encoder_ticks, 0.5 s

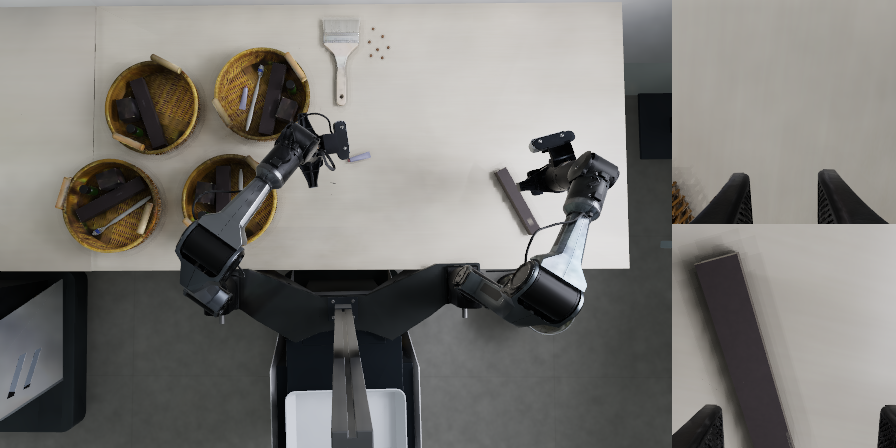R joints -33 89 -60 -1 61 -45, 241 -467 142, 9 -6 -99, 21 -98 8, 56. L joints -35 112 -82 0 61 47, 321 63 115, 10 -6 -99, -99 -11 -10, 24. Camera 110 2 1146, 4 1 -100, -3 -100 -1
1669,3056,1365,2032,2742,1531,56,1644,3317,1110,2046,2741,2583,24

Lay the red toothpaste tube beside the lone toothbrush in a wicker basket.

1729,3076,1356,2032,2772,1476,56,1568,3441,943,2034,2780,2474,25
